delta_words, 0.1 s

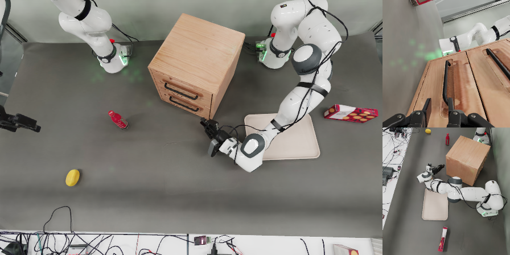R 24 943 372, -68 12 72, 11 -96 27, 29. Camera 1046, -4 94 34, 100 4 0

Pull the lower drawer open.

R left 10 up 1 away 6 cw 1 tipleft 1 close 1
